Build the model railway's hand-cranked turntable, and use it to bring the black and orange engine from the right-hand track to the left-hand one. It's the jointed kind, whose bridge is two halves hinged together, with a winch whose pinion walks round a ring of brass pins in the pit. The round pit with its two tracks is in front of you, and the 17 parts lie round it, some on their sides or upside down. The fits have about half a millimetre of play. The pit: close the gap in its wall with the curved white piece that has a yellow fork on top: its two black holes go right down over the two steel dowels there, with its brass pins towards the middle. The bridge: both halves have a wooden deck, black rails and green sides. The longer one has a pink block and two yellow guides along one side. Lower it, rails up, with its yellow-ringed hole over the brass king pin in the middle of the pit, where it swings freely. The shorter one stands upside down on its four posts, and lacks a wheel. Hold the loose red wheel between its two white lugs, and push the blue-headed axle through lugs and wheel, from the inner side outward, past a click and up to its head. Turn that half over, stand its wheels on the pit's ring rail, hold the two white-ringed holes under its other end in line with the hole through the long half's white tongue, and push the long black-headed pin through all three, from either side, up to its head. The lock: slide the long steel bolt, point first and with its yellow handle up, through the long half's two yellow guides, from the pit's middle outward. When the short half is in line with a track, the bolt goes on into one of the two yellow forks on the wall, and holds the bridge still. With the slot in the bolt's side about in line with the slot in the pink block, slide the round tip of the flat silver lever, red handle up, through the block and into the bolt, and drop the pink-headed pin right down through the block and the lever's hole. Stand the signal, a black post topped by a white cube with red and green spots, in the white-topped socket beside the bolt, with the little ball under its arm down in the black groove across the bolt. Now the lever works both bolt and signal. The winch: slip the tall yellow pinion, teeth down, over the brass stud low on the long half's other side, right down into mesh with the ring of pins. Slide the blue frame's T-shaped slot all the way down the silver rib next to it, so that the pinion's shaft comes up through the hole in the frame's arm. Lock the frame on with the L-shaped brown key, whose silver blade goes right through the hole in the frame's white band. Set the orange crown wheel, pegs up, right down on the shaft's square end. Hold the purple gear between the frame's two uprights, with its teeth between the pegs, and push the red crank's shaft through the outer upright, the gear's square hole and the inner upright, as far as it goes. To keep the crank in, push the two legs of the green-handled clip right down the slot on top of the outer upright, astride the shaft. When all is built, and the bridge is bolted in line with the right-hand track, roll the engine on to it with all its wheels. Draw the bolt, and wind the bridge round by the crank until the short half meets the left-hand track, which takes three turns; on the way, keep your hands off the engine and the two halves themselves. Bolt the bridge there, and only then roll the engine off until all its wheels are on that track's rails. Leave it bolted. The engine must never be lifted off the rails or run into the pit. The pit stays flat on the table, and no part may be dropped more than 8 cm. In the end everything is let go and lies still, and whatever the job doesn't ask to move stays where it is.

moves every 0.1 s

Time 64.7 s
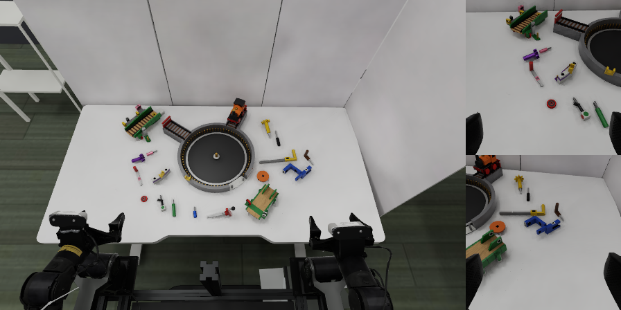C560 R564675304500544590600493503099 L413684311510556582600494492099

R492500505496493499460
R484501509492486499460
R477500513489481498460
R474498514489480497473
R472497516488481496486
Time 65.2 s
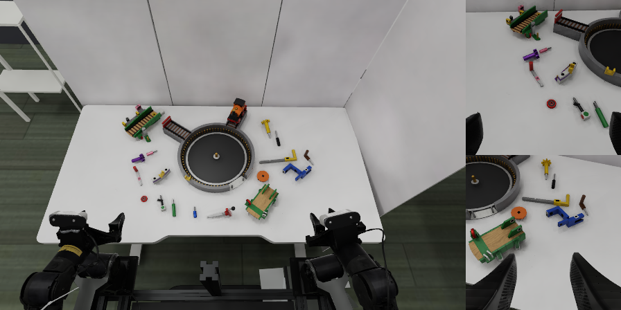C560 R558676308484556581597494523042 L413684311510556582600494492099

R470496517488481496500
R467496520488481495500
R464496521488482494500
R463497524488484493500
R462498525489486493500
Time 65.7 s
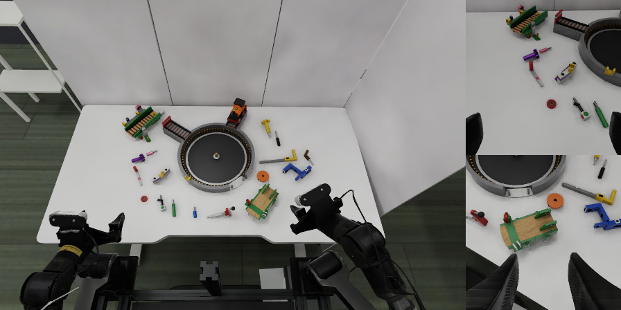C560 R544676316471573561587494549040 L413684311510556582600494492099

R470498521492490495500
R469499521493491496500
R466500522493491496500
R461501524493489495500
R459502525494489496500
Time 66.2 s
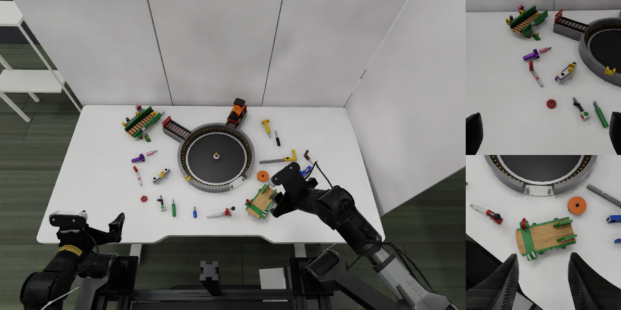C560 R531677325470583547579495561040 L413684311510556582600494492099

R459503525495490496500
R459504524495491497500
R471502517497494498500
R471503517498494498500
R467504519498494499500
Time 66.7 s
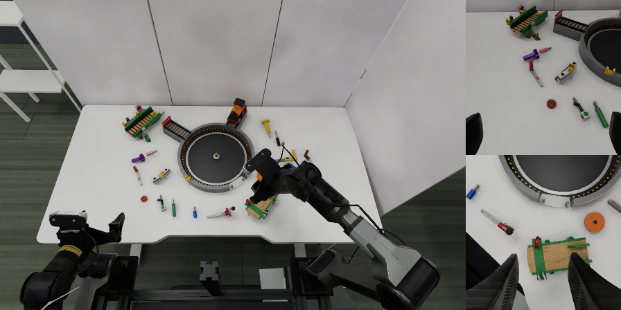C560 R518680333470588537573496568040 L413684311510556582600494492099

R461506522498493499500
R471504516499495499500
R470504516500495499500
R467506517500495500500
R461508521499494500500
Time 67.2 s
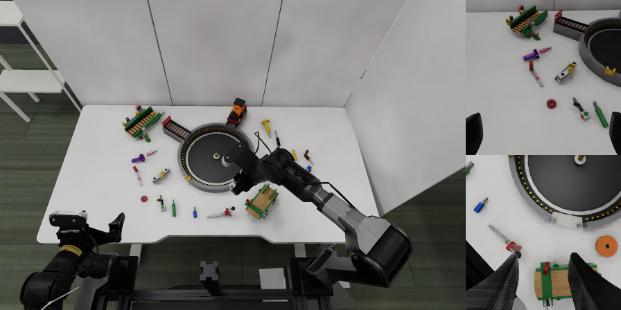C560 R506684340470590531568497573040 L413684311510556582600494492099

R471506516500495500500
R470506515500495500500
R466508515500495500500
R460510518500494501500
R470508513501496501500
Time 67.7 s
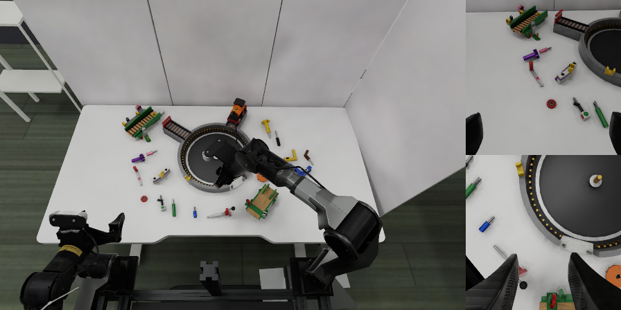C560 R493688346469591527564498577040 L413684311510556582600494492099

R470508513501496501500
R466509514501495501500
R460512517501495502500
R470509512501496502500
R470510511501496502500
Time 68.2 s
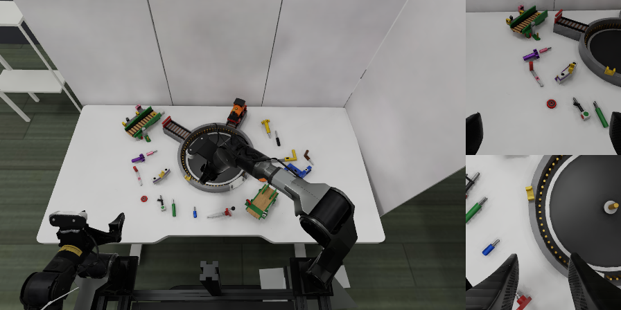C560 R481693351467591525560499580040 L413684311510556582600494492099

R466511512502495502500
R460514514502495502500
R470510510502496502500
R470511510502496502500
R467512511502496503500
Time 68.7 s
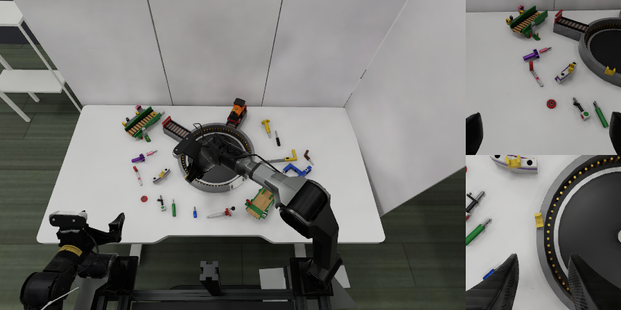C560 R469700356465591524556499583040 L413684311510556582600494492099

R460515512502495503500
R470511508502496503500
R470512507502496503500
R467514508503496503500
R460517510503495504500
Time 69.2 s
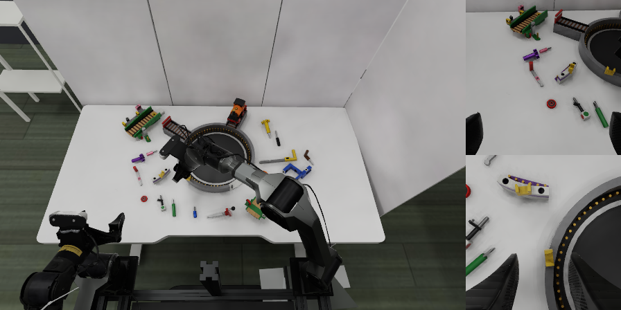C560 R457707359462589524552500585040 L413684311510556582600494492099

R470512507502496503500
R471513506502496504500
R470513506503496504500
R468514506503496504500
R476510504503497503500
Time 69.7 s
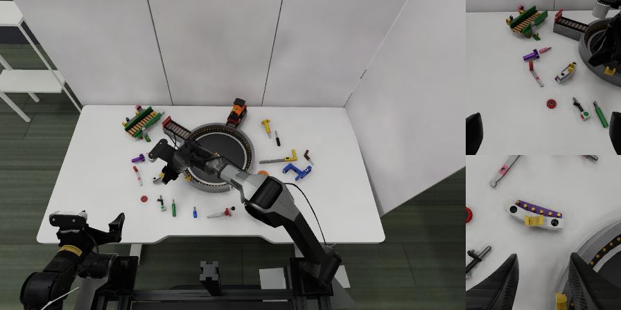C560 R446715362458588523548500588040 L413684311510556582600494492099

R480509503502498503500
R483507503502498503500
R483506504503498503500
R485506503502498503500
R488503502502498502500
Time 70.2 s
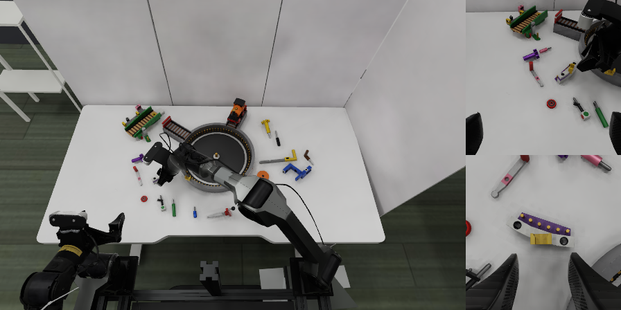C560 R441719362456587523547500588040 L413684311510556582600494492099

R491503502502498502500
R492503502502499502500
R492504503
R492505502
R494503502
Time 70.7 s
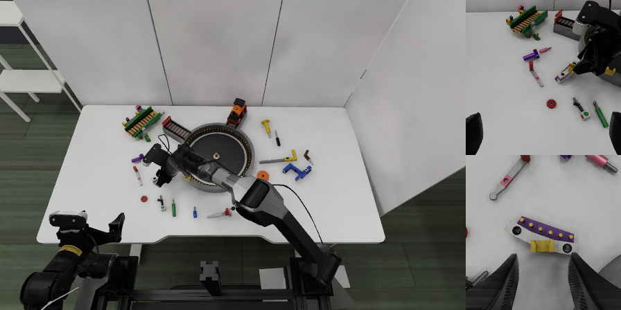C560 R439722363456587523546500589040 L413684311510556582600494492099

R495500502
R495497502
R496497502
R496497501
R496497501
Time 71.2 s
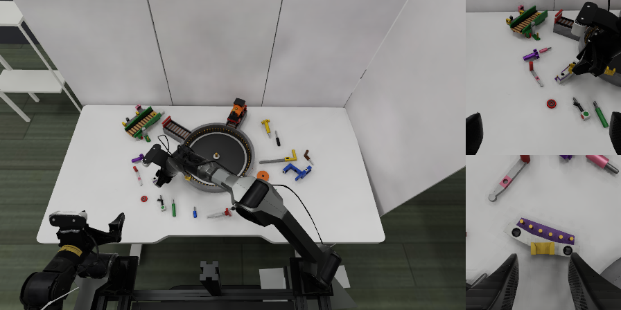C560 R439723363455586524546500589040 L413684311510556582600494492099

R496497501
R497498501
hold
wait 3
R499504501
R497507502501499500500
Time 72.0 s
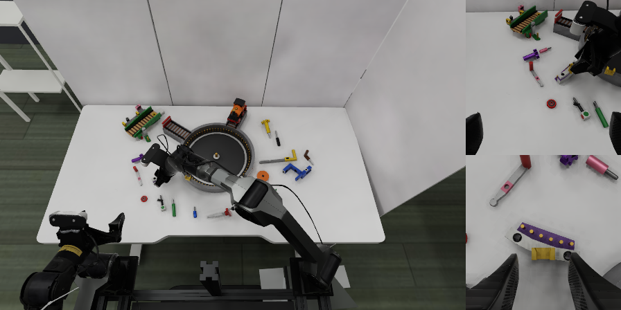C560 R438723363454586524546499589040 L413684311510556582600494492099

R496509502
R497506501
R497505501
R497505502
R497506502501500501500
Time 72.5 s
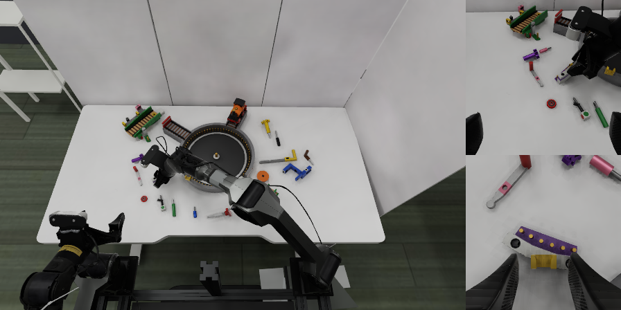C560 R436725364454585524545499589040 L413684311510556582600494492099

R498506502
R498505501
R500505500
R501504499
R501502500
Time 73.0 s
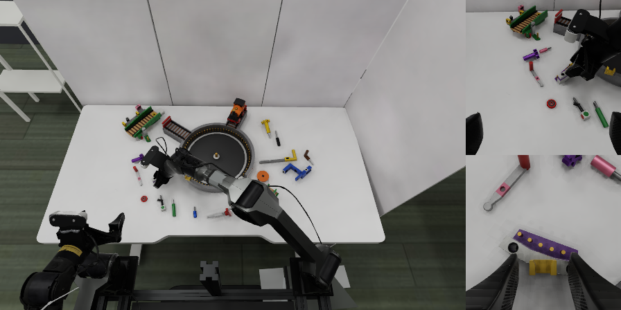C560 R436727364453585525545499589040 L413684311510556582600494492099

hold
hold
R501501500500500500461
R500501500500500500461
R501501500500500500476
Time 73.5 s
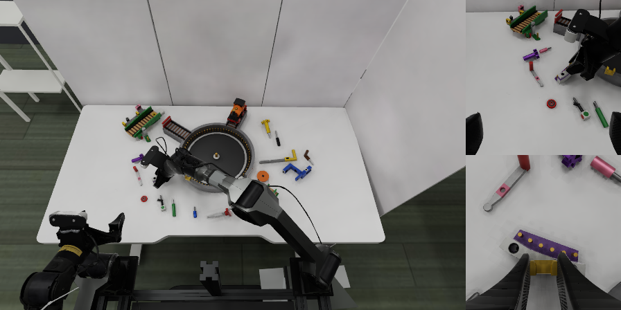C560 R435727365453585525545498589021 L413684311510556582600494492099

R501501500500500500480
R501501499500500500480
R501501499499500500480
hold
hold
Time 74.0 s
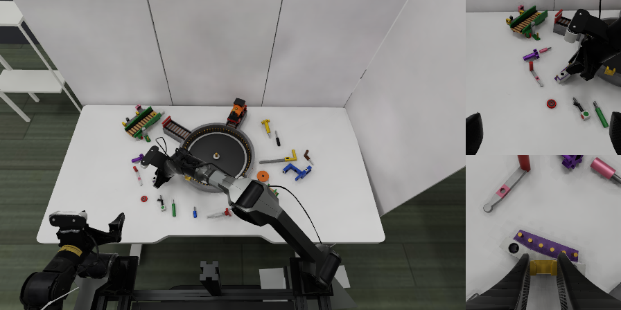C560 R435727365453584525545498589021 L413684311510556582600494492099

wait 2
R502490499
R502479499
R515465500
R526452503501499501490
R534451505502499503490
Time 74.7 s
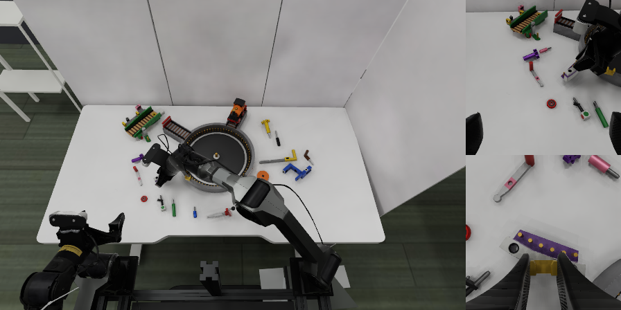C560 R440719363454586523544500590021 L413684311510556582600494492099

R539461507502500503490
R541471506502501503490
R526481505502501502490
R526481505503501503490
R530481505503501503490
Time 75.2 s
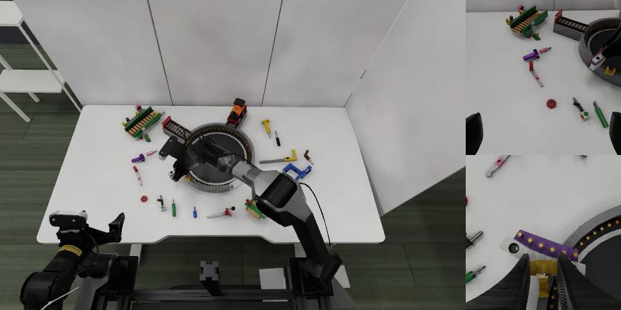C560 R455711363454586523544500590021 L413684311510556582600494492099

R537480504503501503490
R526482506503501503490
R527484505503501504490
R531486503503502504490
R539487502503503503490
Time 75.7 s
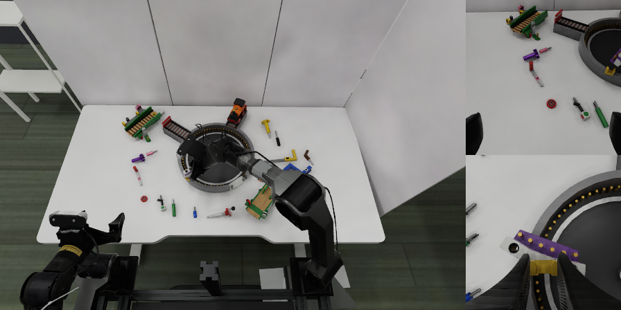C560 R469707362452585524545501589021 L413684311510556582600494492099

R527487504503503503490
R528489504503503503490
R532490502504503503490
R539492501504503502490
R528492503504503502490
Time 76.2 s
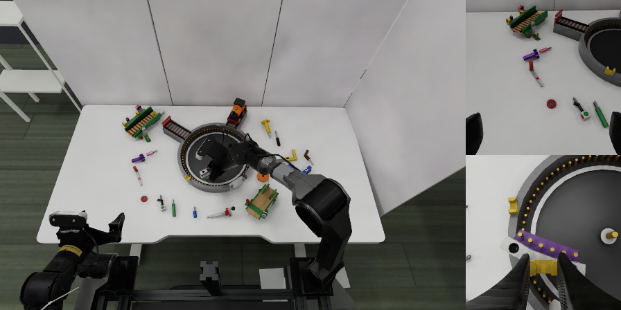C560 R484706361452584526549500587021 L413684311510556582600494492099

R528494502503504502490
R532497501503504501490
R539499500503505501490
R528498502503504501490
R526502501503504501490
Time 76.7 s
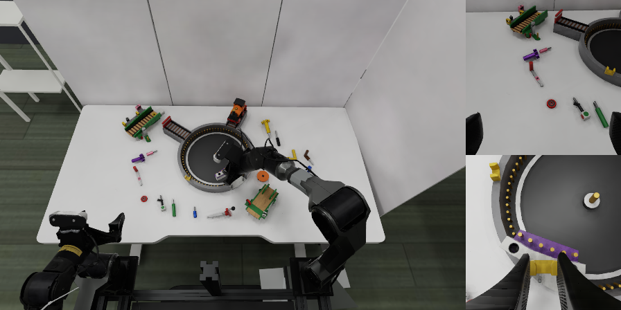C560 R497707358454584529553499585021 L413684311510556582600494492099

R526505500502504500490
R528507500502505500490
R521504502502504500490
R514505503502503500490
R509506504501502500490
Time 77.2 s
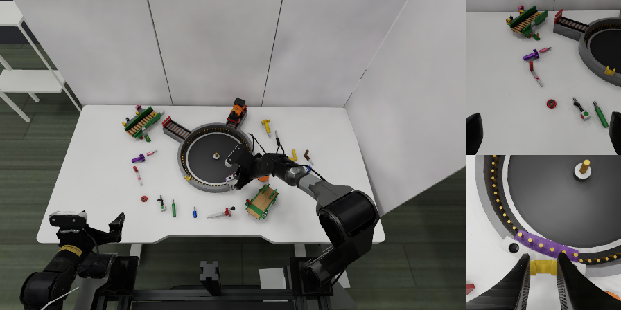C560 R506712356456585531556499583021 L413684311510556582600494492099

R508507504501502500490
R506507504500502499490
R505506504
R503507504
R502509504
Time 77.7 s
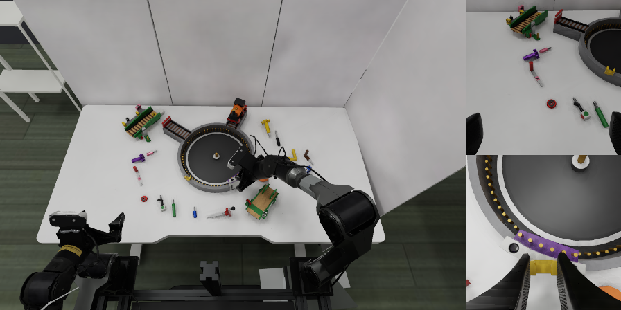C560 R508714356457585531557499582021 L413684311510556582600494492099

R501510505
R501510505
R501508505
R501504504
R501502504
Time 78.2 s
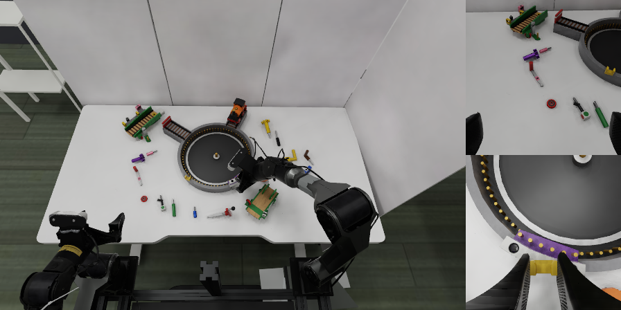C560 R508717356457585531557499582021 L413684311510556582600494492099

R501501504
R501501504
R501501504
R500500504
R500500503
R499499502
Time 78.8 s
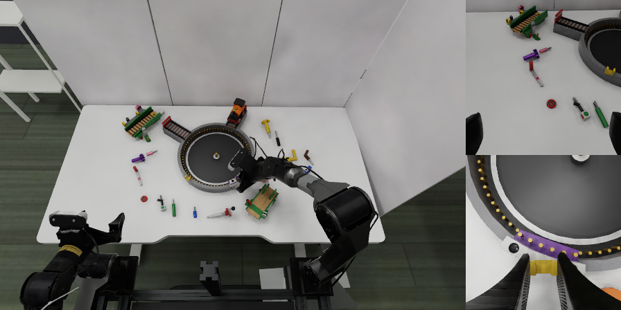C560 R508718357458585531558499582021 L413684311510556582600494492099

R499499502
R499499502
R499498502
R499498501
R499498501
hold
hold
hold
hold
hold
R499501499
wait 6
R501502499
R501502499
R500503499
R500505498
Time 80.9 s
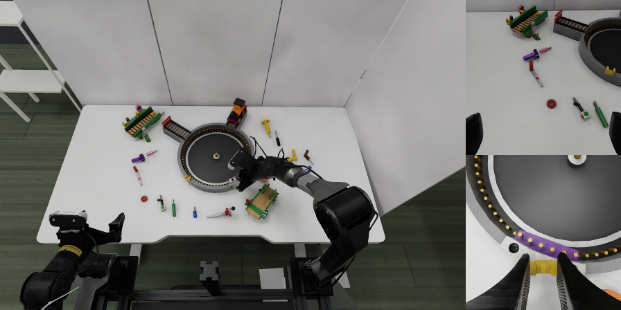C560 R508717358458585532558498581021 L413684311510556582600494492099

R500506498
R501507498
R501506498
R501505498
R502505497
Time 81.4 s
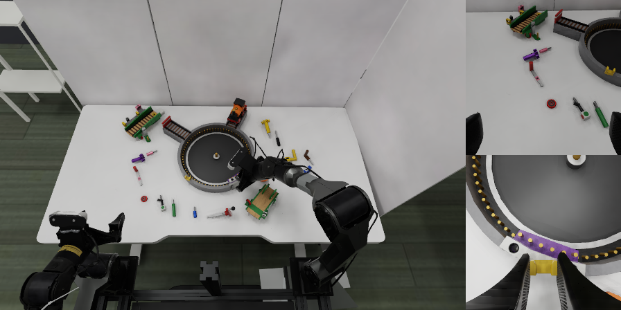C560 R508718358457584533559498581021 L413684311510556582600494492099

R502504497
R502504496
R501504496
R501504496
R501504497
R502504497
R502504497
R501503497
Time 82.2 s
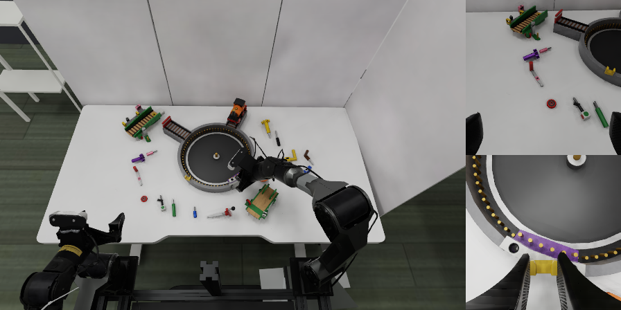C560 R508718358457584533558498581021 L413684311510556582600494492099

R501503497
R501503497
R501503498
R501503498
R501503498
R501503498
R500502498
R500502498
R500502498
R501502498
R501502498
R500502498
R500502498
R500502499
R501502499
R501502499
R501502499
R500502499
R500502499
R500502499
R501499499
R501495499
R501494499
R501492498
R500491498
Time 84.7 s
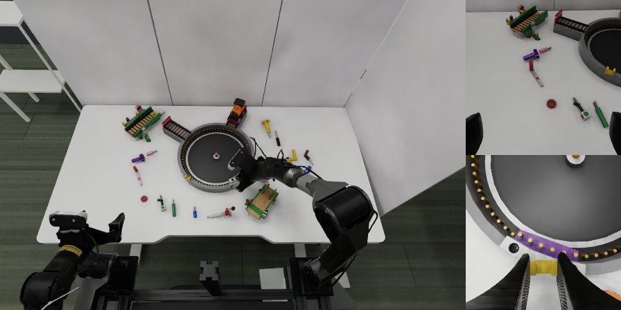C560 R508718358458585533559498581021 L413684311510556582600494492099

R500491498
R499491499
R499491500
R499491500
R498491500
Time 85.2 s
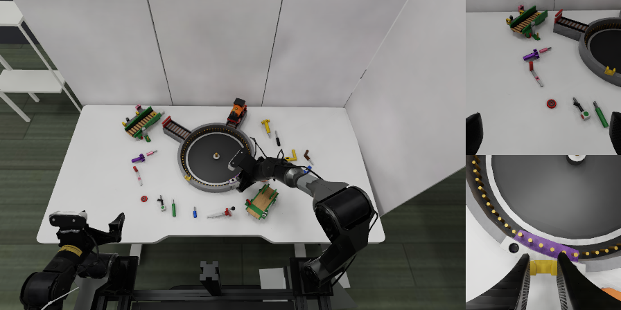C560 R508718357459585532559498581021 L413684311510556582600494492099

R498491500
R498492502
R498491505503500501490
R497490509505500502490
R497490508504500502490
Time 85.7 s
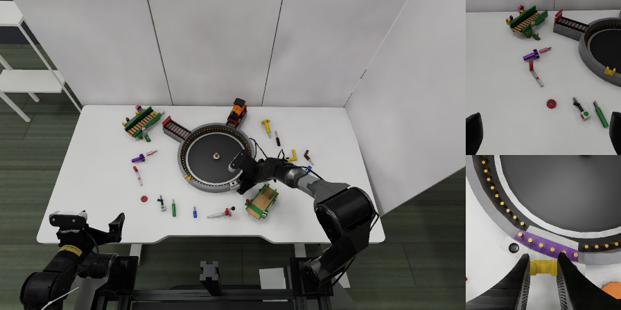C560 R509718355459586528558501582021 L413684311510556582600494492099

R498492508504500501490
R498494507503501501490
R498495506
R499497505
R499499502
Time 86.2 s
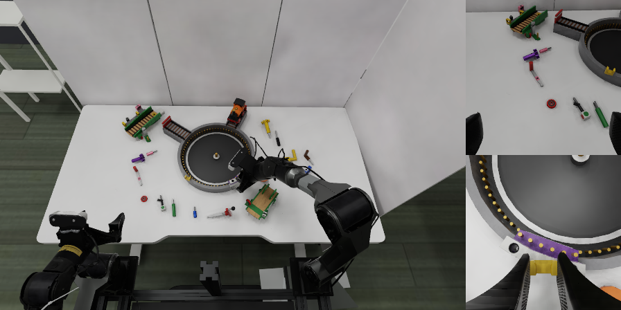C560 R508717356458585531558499582021 L413684311510556582600494492099

R500500501
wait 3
R500502500
R500503500
R500503500
R500504499
R500504499
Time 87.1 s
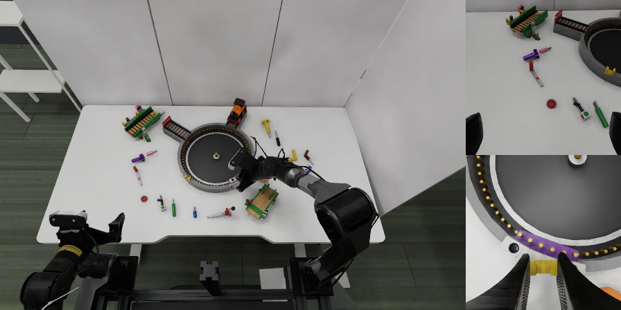C560 R508716357458585532558498581021 L413684311510556582600494492099

R500504499
R500505498
R500505498
R500505498
R500505498
R501504498
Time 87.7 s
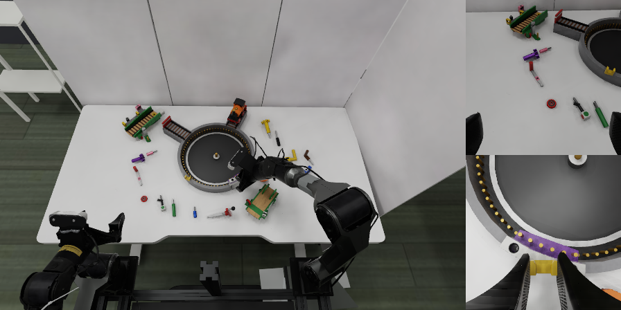C560 R508717357458585532558499581021 L413684311510556582600494492099

R501503498
R501503498
R500502498
R500503499
R500504500
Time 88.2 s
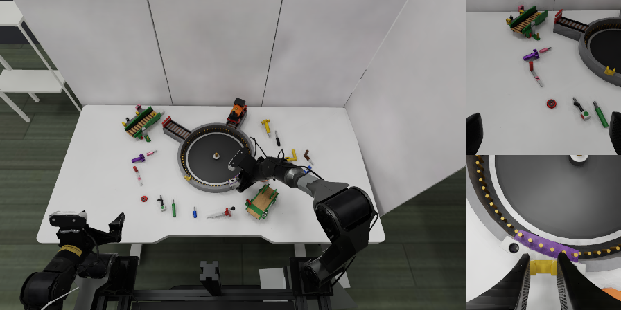C560 R508718357458585532558499581021 L413684311510556582600494492099

R500505500
R500505500
R500503500
hold
hold
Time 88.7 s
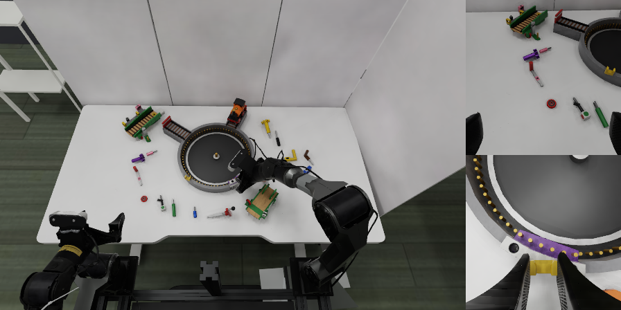C560 R508719357458585532558499581021 L413684311510556582600494492099

hold
R500504500
R500507501
R500509501
R500510501
R500510500
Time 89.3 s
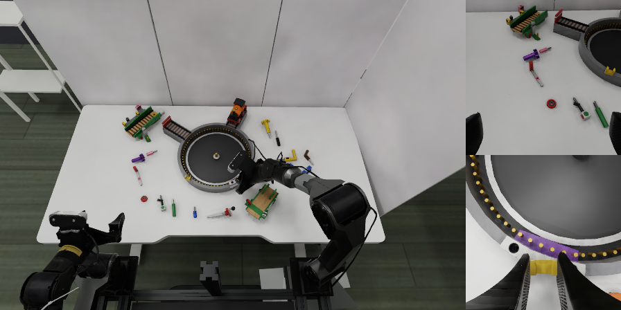C560 R508722357458585531558499581021 L413684311510556582600494492099

R500510500
R500507500
R500507500
R500507500
R500506500
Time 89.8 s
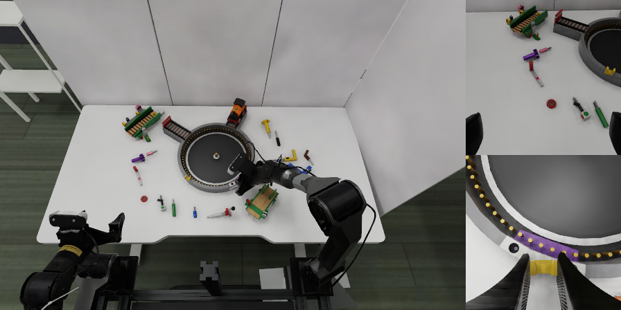C560 R508725357458585531558499581021 L413684311510556582600494492099

R500504500
hold
hold
hold
hold
R500500500500500500514
